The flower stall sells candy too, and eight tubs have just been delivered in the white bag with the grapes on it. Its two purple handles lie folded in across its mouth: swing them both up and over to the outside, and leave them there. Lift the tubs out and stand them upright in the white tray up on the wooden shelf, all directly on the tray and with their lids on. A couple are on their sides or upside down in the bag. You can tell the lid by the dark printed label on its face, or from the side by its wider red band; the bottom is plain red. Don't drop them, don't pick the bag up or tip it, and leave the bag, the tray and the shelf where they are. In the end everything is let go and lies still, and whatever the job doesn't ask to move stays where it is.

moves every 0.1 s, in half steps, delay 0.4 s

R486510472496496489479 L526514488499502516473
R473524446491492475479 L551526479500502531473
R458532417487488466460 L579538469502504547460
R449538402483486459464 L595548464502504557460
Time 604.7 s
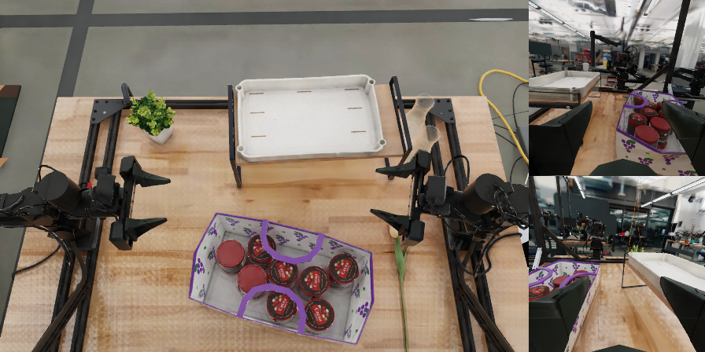C566 R551703334402503520520488597082 L450704329600494501500491400081

R444540389485484456460 L602554458503504563460
R445542391488486453466 L601554457505504564473
R447542391493488455478 L589546465506504556488
R447540393493490455495 L577542468506504548500
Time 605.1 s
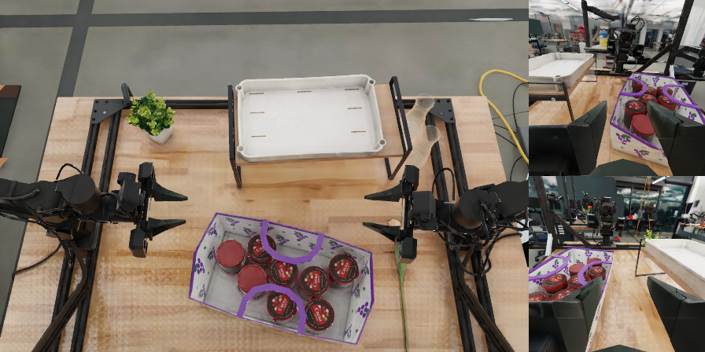C566 R545708322403522513512492599043 L461710324598520498499492400037

R453536403496492460500 L558534476506502538500
R458530415497492466500 L545524480504502530500
R468524435499494474500 L525512491501500516500
R475518448500496480500 L508504498
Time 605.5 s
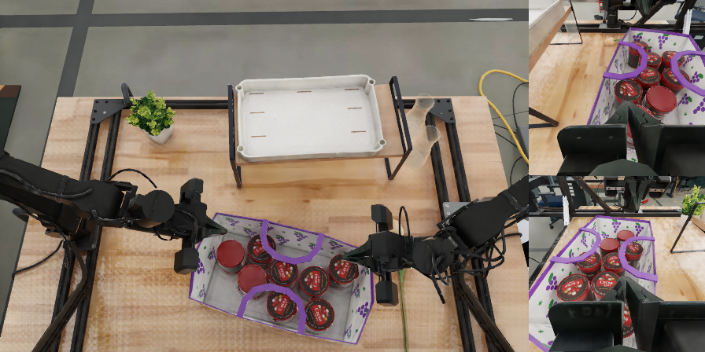C566 R535717300415553503501497600000 L478721316581559497499496400000

R486510472500498490500
R496506491
hold
hold
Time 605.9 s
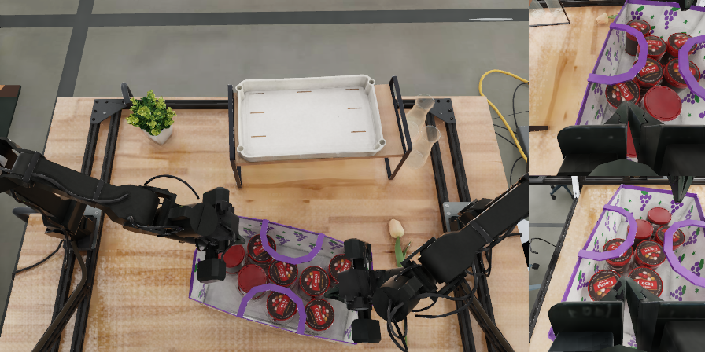C566 R527723284430571498496499600000 L485725313569572497499498400000

hold
R486522501 L516520499
R473542497 L534538497
R467546499 L540542498
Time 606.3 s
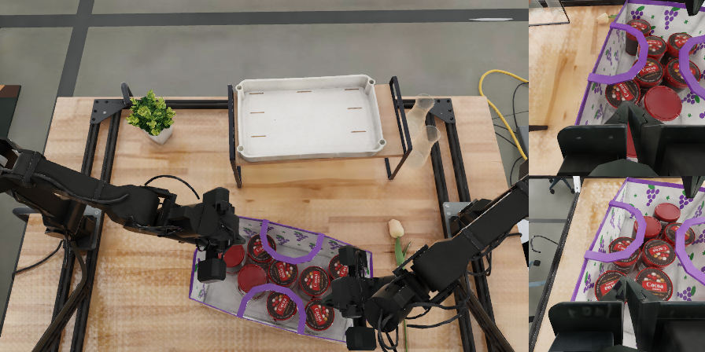C566 R526724282431572497496500600000 L485726313569572497499497400000

R465534497 L538532498
R465520499 L536520499
R464510501 L536512497
R474494501 L528494498500500498500
R482482504500500502500 L518484498
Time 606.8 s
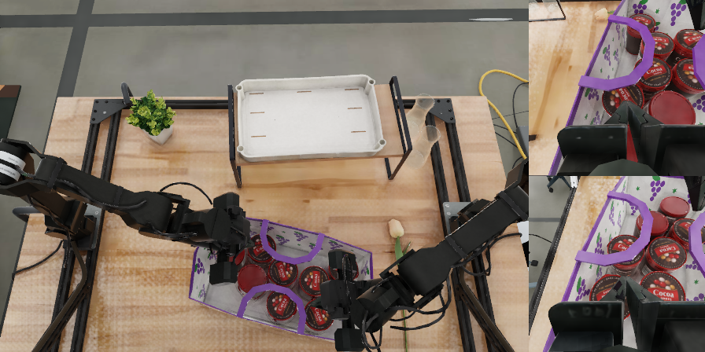C566 R520732282431573497496500600000 L492733313569572497499497400000

R492468502 L508468500502500498500
R496460499 L502462502
R498452488499500494500 L500454512507498503500
R496448478500500488500 L503450522510498508500
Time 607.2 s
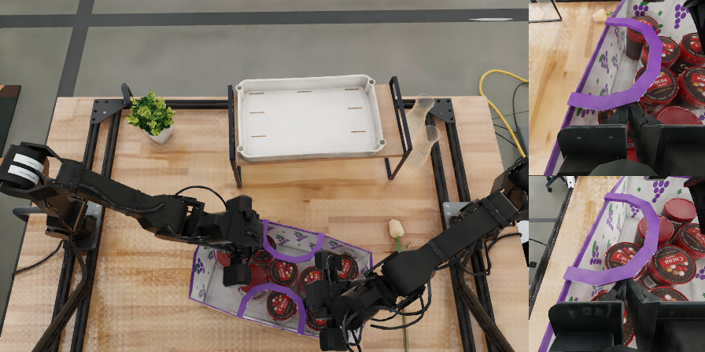C566 R515732282431573497496500600000 L497734312569572497499497400000

R493450467499500484500 L507450535513498512500
R493460458500500482500 L509458543515498513500
R492472451500500482500 L511470551517498513500
R489480449500500482500 L511482555517498515500
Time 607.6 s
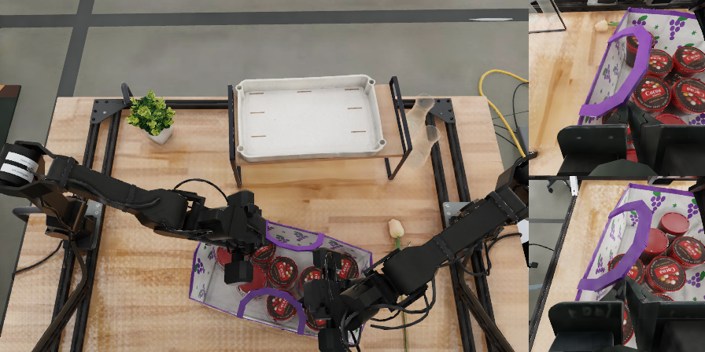C566 R514724281433574497496499600000 L498726313569573499499499400000

R487492449500500488500 L513494554511498512500
R490500451498500492500 L511502553507498507500
R494502471 L508504531
R498498490 L504500507
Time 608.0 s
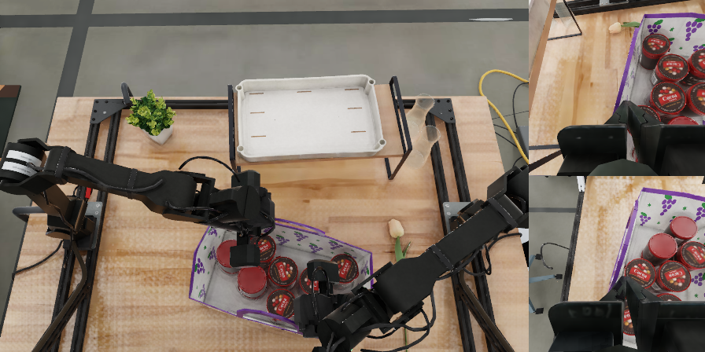C566 R512717272442582498496500600000 L500718322562578507500509400000

hold
hold
hold
hold
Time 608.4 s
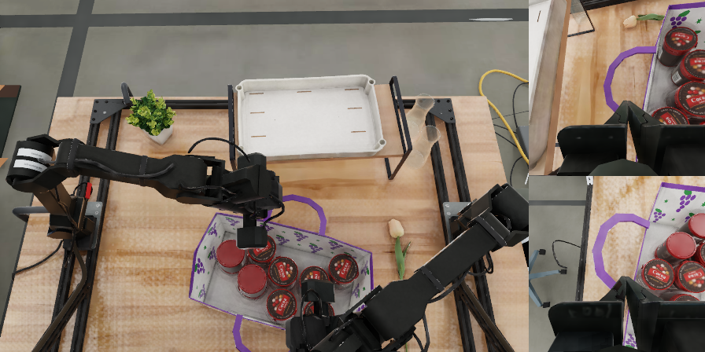C566 R511717265447584497496501600000 L502718331559580512500514401000

hold
L471506479496504519540
L444512456491508537540
L414514432487510554540
L397520419487512564540
L409530427488510562535
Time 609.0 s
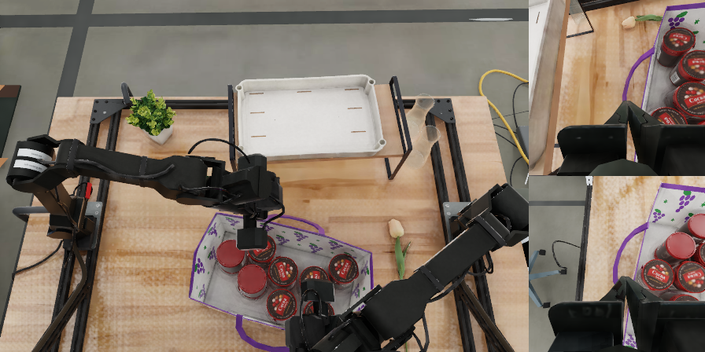C566 R511717265447584497496501600000 L501718330558581511500514401004

L427546442491508557521
L461554469494504538506
L485554487497502523500
L498534498498500511500
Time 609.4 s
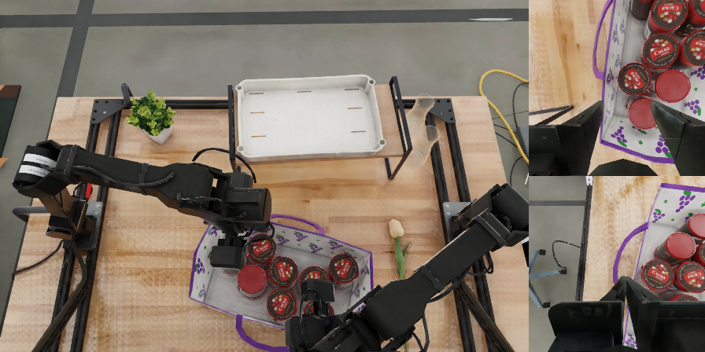C566 R511717265447584497496501600000 L484720316524597501490503401063

L500512500
hold
hold
hold
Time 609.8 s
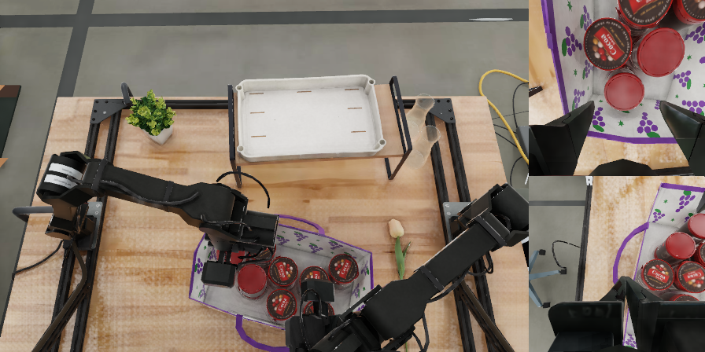C566 R511717265447584497496501600000 L476729310500600496488496401076

hold
L500522500
L500544500
L500552500
L502544500
L502536502
L500532502
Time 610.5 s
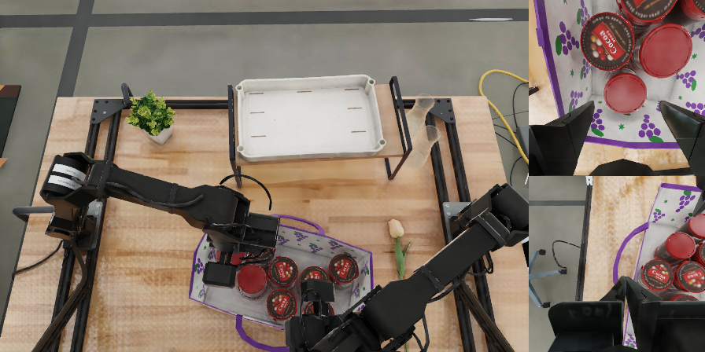C566 R511717265447584497496501600000 L476732311499600496488496401076

L500522500502500500476
L500510500502500498476
L500502500500500500485
L500502500500500500489
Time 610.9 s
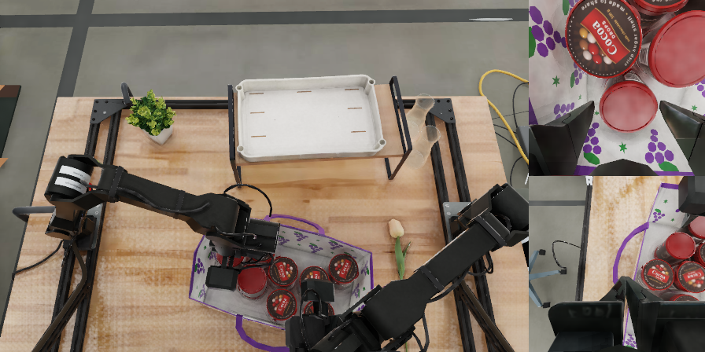C566 R511717265447584497496501600000 L476741311499600496488496401076

L500502500500500500489
L498500502500500500489
hold
hold
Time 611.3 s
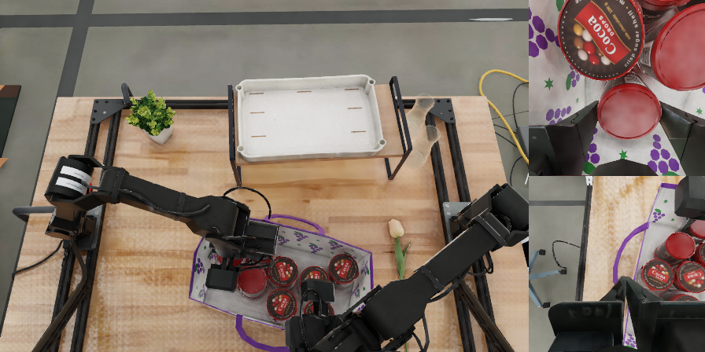C566 R511717265447584497496501600000 L476742311500600496488496401064

R506480521500500510515 L498468500
R512458540496500519515 L498436500
R519432563494500530536 L502398502498500492490
R523418573493500536526 L507376503499500484490
R525410581494500540539 L524374507496498460490
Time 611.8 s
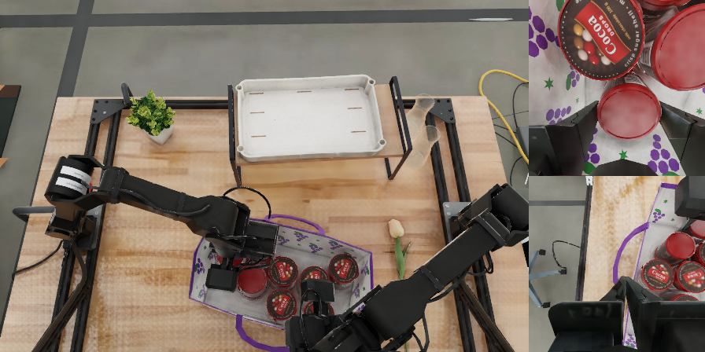C566 R511716265446584497496501600001 L476742311500600496488496401064

R525410583496500542527 L535384511496498440490
R527408582496502542534 L541400512494498430490
R527408582498502541521 L544410513494498430490
R527406582501502543512 L542416514494498430490
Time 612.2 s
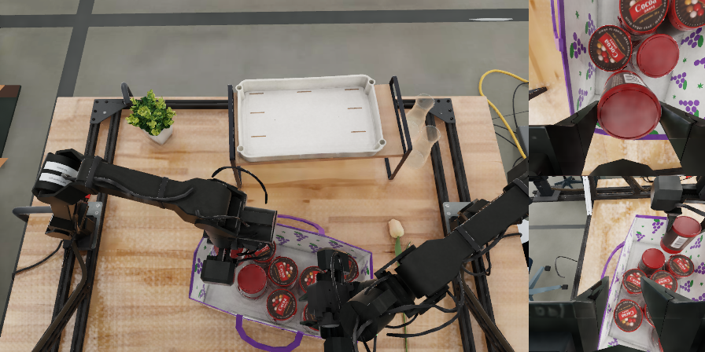C566 R515703278430571494495504600042 L477722311507600495488496401064

R528410584503504542500 L541414512494498430490
R529408582505504544500 L540412514495496427490
R529410580505506544500 L537412513496496429490
R527418570504506540500 L538412515496496429490
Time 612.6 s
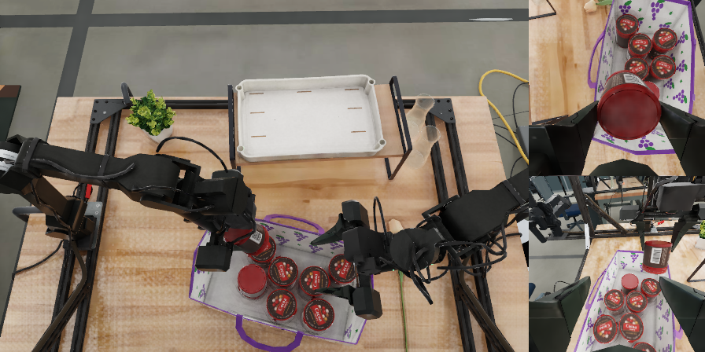C566 R519684294412548493495505600080 L486704313551586492488497401064

R523428563505506534500 L535412513495496427490
R518446549505504525500 L533414513493494428490
R516456538504502522500 L533412513494494430490
R508478519502502512500 L529420512495494436490
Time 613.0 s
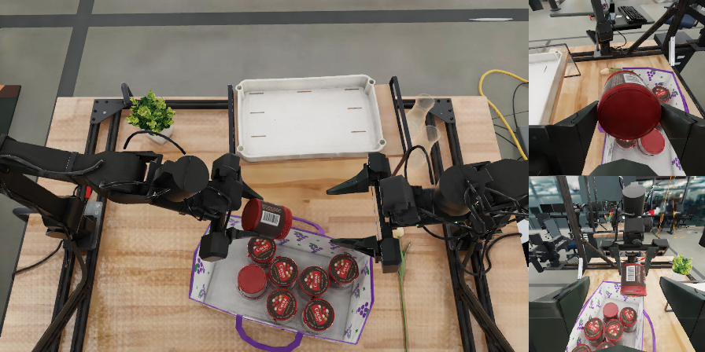C566 R524666310402520497497500600081 L496689315585551491490500401064

R504492507 L525430513496494444490
L519444510497496456490
L514454507499498464490
L507474503500498480490
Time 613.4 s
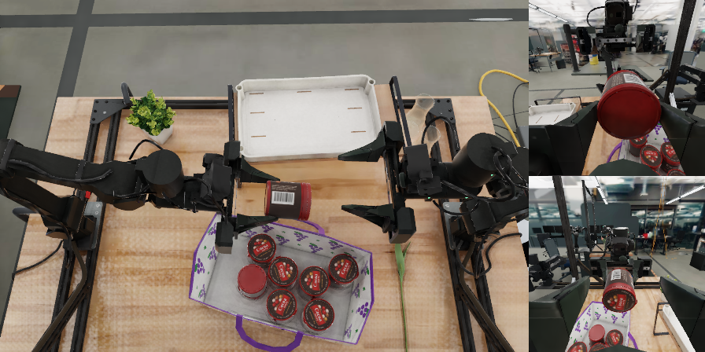C566 R527656319400503499499497600081 L505673318600505493493500400064

L502492500501498494490
L498494500
hold
L498494500
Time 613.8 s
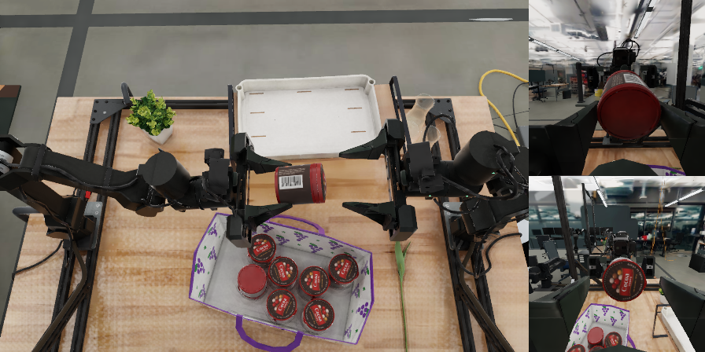C566 R527656320400502500500497600081 L510663320597476496496500400064

L498496500
L500496500
hold
hold
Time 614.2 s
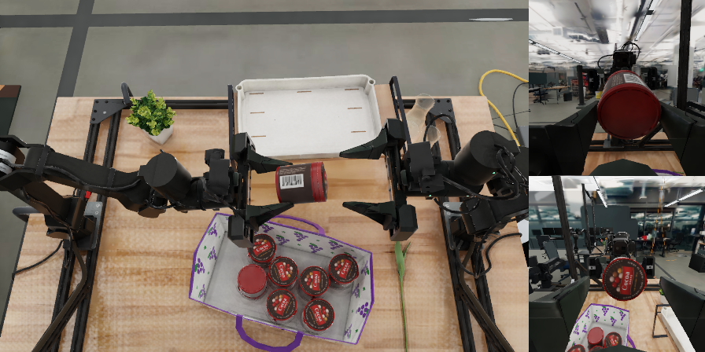C566 R527656320400502500500497600081 L510663320597475496496500400064

hold
hold
R478504501
R456510503500498498500
R452512504
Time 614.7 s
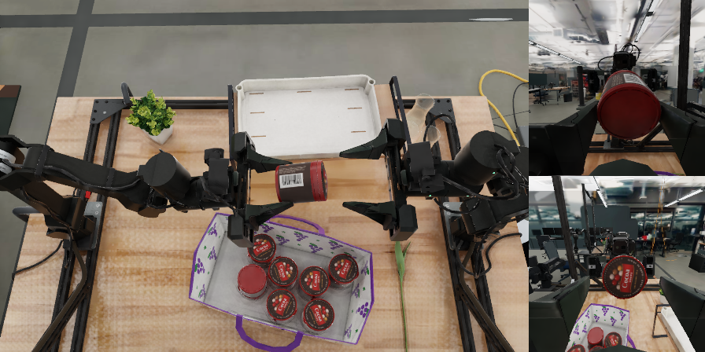C566 R527656320400502500500497600081 L510662320597475497497500400064

R457510501
R465510499
R467508501
R480506500500500500471
R492502502500500502471
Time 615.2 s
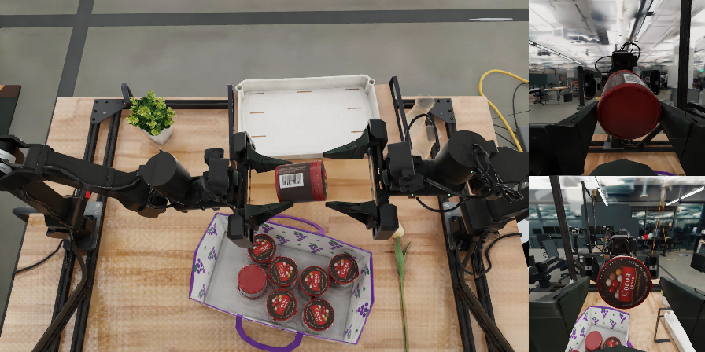C566 R520657320400503499499497600081 L510662320597475497497500400064

R500502500500500500482
R500502500500500500489
R498502500500500500489
R498504500500500498489
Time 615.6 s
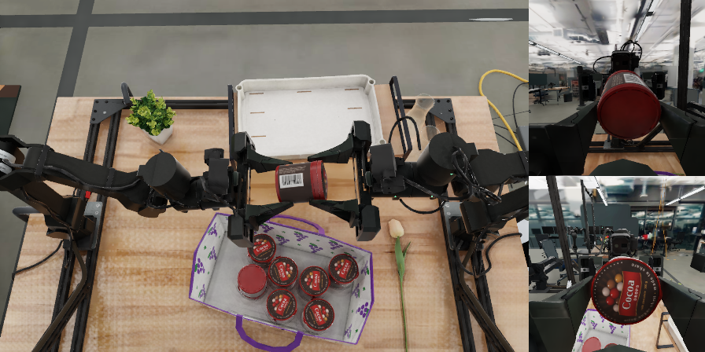C566 R515659320400503499499497600065 L510662320597475497497500400064

hold
hold
hold
hold
L498500500500500500515
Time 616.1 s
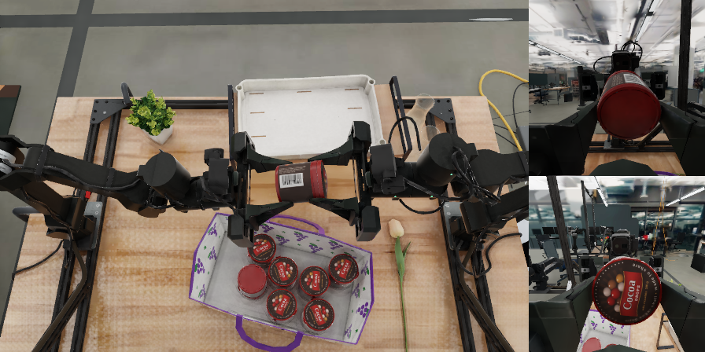C566 R515659320400502499499497600065 L510662320597475497497500400064

L498500500500502500515
R498500500 L498502500500500500512
R498498500 L498502500
R523500512499504496490 L471514498500500502500
R548498525500506490490 L444526497503502505500
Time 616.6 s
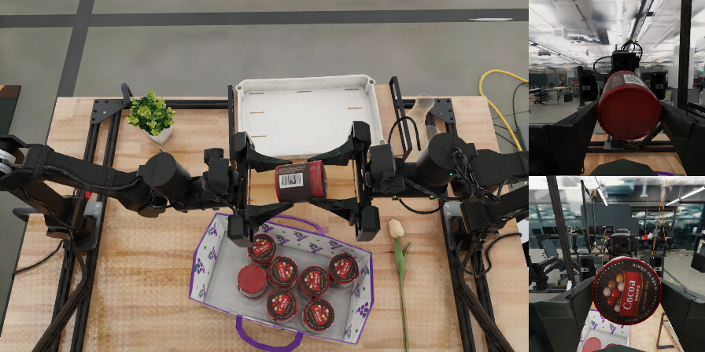C566 R515659320400503499499497600065 L510662320597474497497500400071

R540522567498516470490 L459552480521512522500
R521546602495524454490 L486570462536520537500
R513558620493530446490 L505576454544524544500
R510558618491530445490 L509576455544524544500
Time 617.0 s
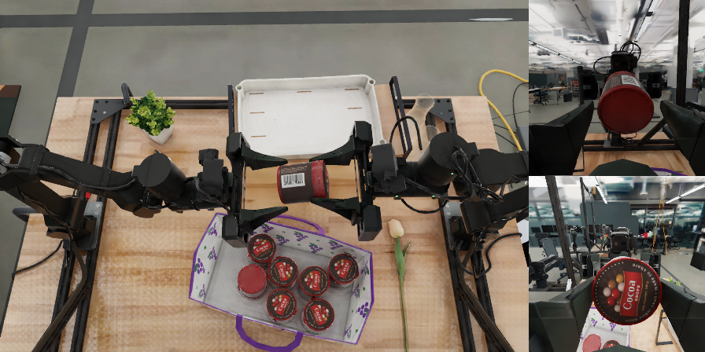C566 R517659322400506501500498600065 L506663320597475496496501400078

R512556618489528445490 L511574457542526544500
R512558618487528448490 L511578455542526544500
R513556620484528450490 L511580455542530544500
R514558618479528449490 L511580455540532545500
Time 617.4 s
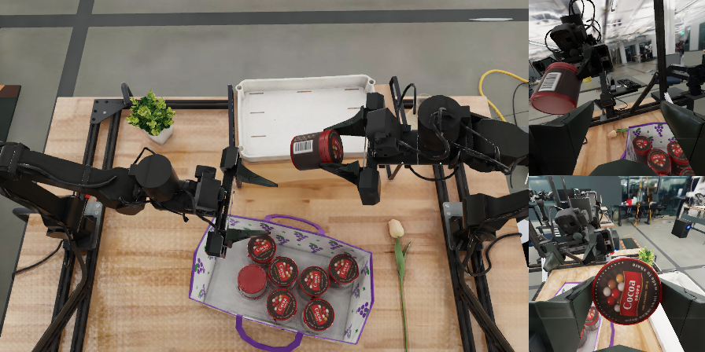C566 R523668342408536517518499598065 L502677313598502480480520404078

R514554618476530452490 L511582455536536544500
R514554616472530453490 L510584451532538544500
R514548605473528459490 L508584451527542543500
R513544593476524464490 L509582453525544544500
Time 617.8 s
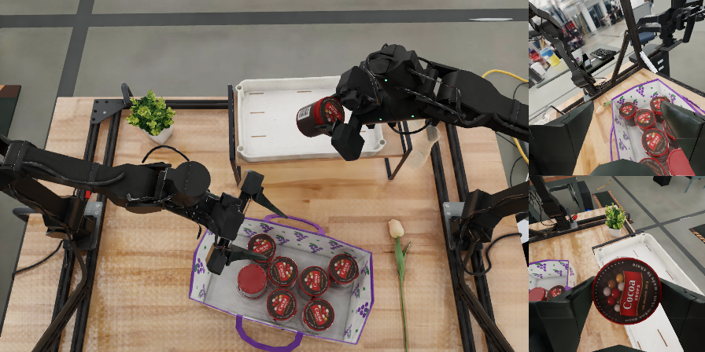C566 R526680366433569527537499593065 L503692305586539467453535419078

R508534570482518473490 L509582453521546543500
R507526554487514478490 L507582454521548543500
R504512528494508489490 L506572458516542538500
R502502510 L506562462513538532500
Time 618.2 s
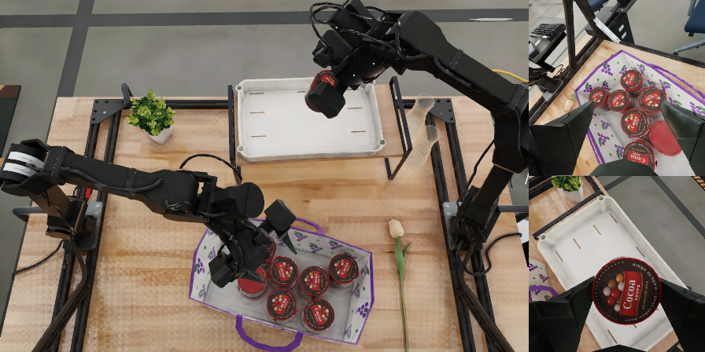C566 R529690388463590523555501584065 L505709296557570457422530444078

L504548471512530526500
L501536477508522521500
L500520490504512511500
L501506496
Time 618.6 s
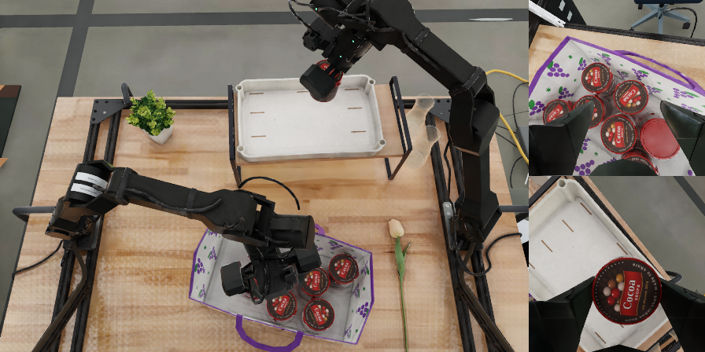C566 R531695397477596518562500579065 L506724287521586454404510475078

hold
hold
hold
hold
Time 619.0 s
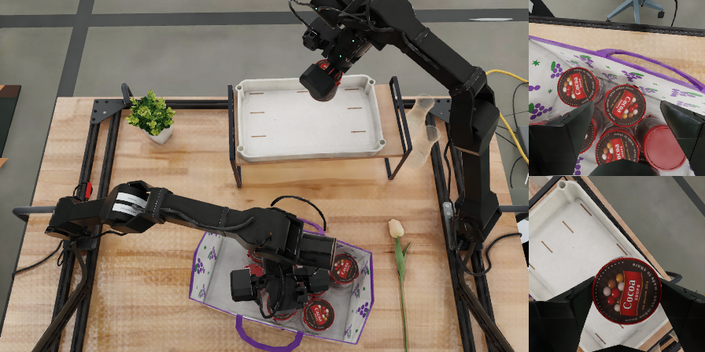C566 R531695397477595518562500579065 L506730283504590456401499488078

R500508498497500496490 L500524500500500502494
R502516500494500493490 L500546498503500504494
R500540500494500493490 L500548498503500504495
R498560502495500495490 L502542500
R496558503 L502534502
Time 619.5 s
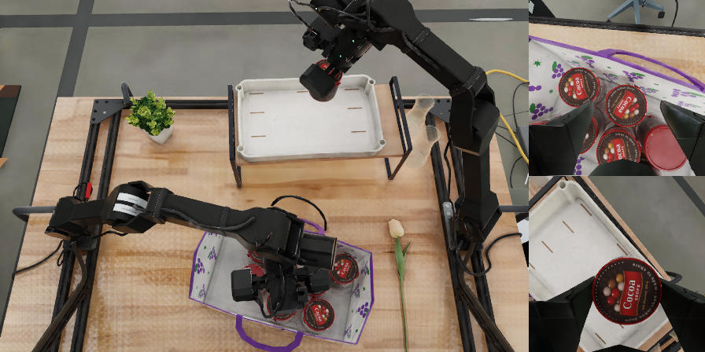C566 R531695397477596518562500579065 L506730283504590456401499488077

R498542500 L502532500
R500522500500500500514 L502520500500498500480
R500510500500500498512 L500508500500498500480
R500502500500500498509 L500502502500500500488
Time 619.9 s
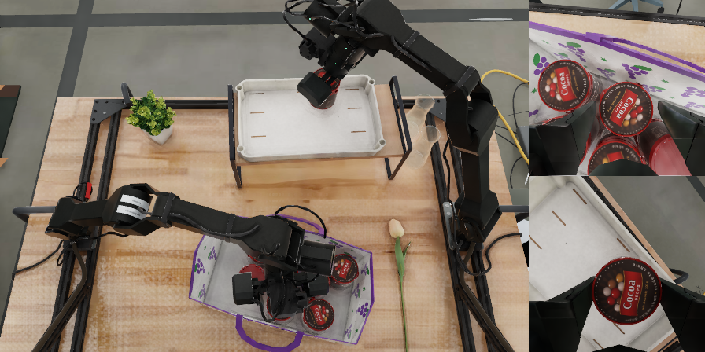C566 R531703397481597515562500579065 L506739283502590457401497488072

L500500502500500500488
L500500500500500500488
hold
R502466498 L498468500
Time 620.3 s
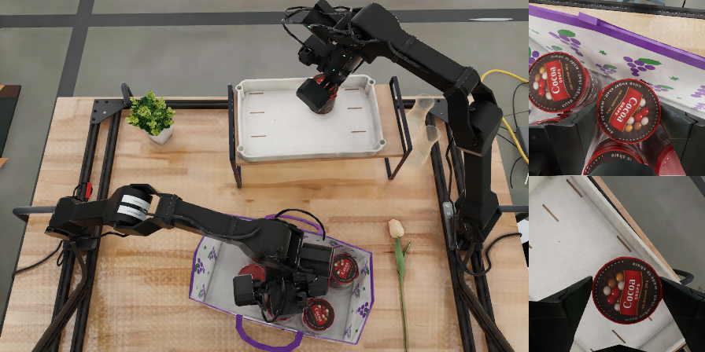C566 R531707397481597514562501579074 L506742283503590457401497487065

R503432495 L498436500
R521422453502500502500 L496400503498500490490
R536434409502500502500 L497380505494498483490
R542448385503500505500 L489376525495484487490
R547454380503500505500 L478382543497472495490
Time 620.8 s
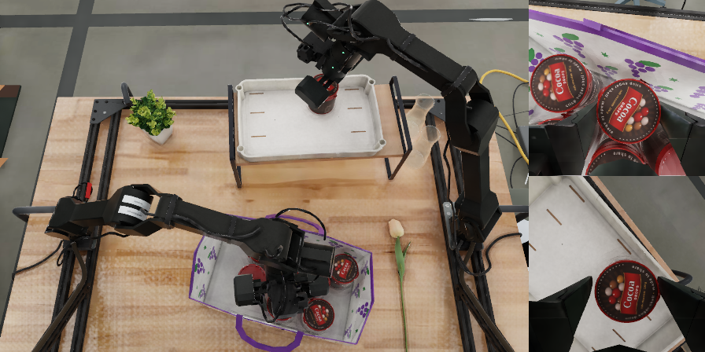C566 R530703397481597514562501579075 L506739283502590457401497487065

R543466375504500507500 L464406573499454506490
R537472372504500509500 L458424591503444516490
R517494368499500504500 L454436602503436516490
R501512365 L454440603502434512490
